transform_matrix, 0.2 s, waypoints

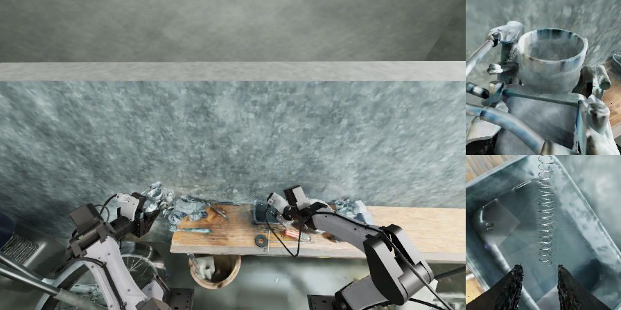R 323 -119 61, 41 34 -85, 81 -56 16, 31. L 227 351 249, 78 -38 -49, -42 -91 4, 54. Camera -88 40 869, 68 5 -73, 4 -100 -2
right matrix: 0.420 0.812 0.406 0.323 0.752 -0.562 0.345 -0.119 0.508 0.160 -0.846 0.061; gripper: 0.031
left matrix: 0.461 -0.419 0.783 0.227 -0.174 -0.907 -0.383 0.351 0.870 0.040 -0.491 0.249; gripper: 0.054

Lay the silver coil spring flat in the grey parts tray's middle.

right matrix: 0.361 0.815 0.453 0.332 0.728 -0.550 0.410 -0.109 0.583 0.182 -0.792 0.079; gripper: 0.032
left matrix: 0.462 -0.418 0.782 0.227 -0.175 -0.907 -0.382 0.351 0.870 0.040 -0.492 0.249; gripper: 0.014
